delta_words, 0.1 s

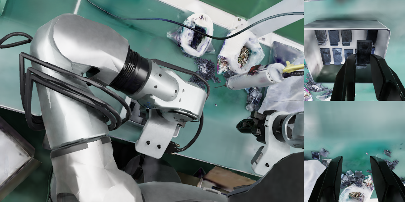R 412 583 0, 0 100 -1, -94 0 33, 32. L 202 612 41, -2 100 0, -94 -2 34, 18. Camera 689, 32 94 8, 95 -32 0

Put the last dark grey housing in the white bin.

R right 4 down 3 near 1 tipaway 0 open 1 L right 2 up 2 near 3 tipnear 1 tipright 1 close 6
